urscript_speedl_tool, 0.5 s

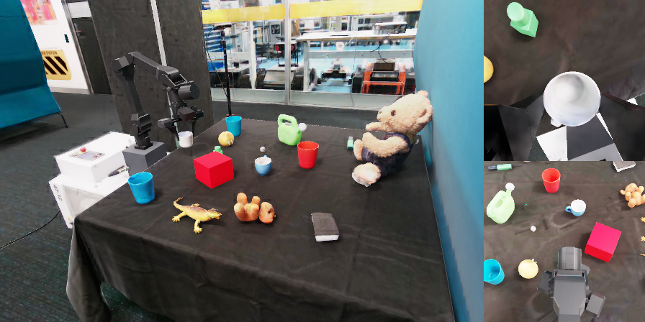R -266 440 1121, 11 99 -13, -78 0 -63, 57. Camera 536, -3 46 89, 100 7 0

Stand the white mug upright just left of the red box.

speedl(in_tool([0.173, -0.066, -0.053, -0.04, 0.03, 0.49]), a=5)
rq_move(205)
